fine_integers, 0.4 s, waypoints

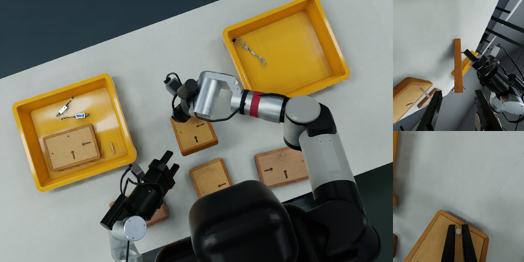R 391 -5 48, 3 28 -96, 36 -90 -25, 6. L 250 85 124, 53 -70 -47, 67 1 74, 54. Camera 253 -4 1294, 5 -1 -100, -34 -94 -1
39127,-477,4831,-28206,-5271,-1177,617,25048,8459,12392,16952,11761,520,5444

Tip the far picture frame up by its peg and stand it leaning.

39052,-425,4807,-28203,-5145,-979,0,25990,7539,11709,16977,11762,529,5526
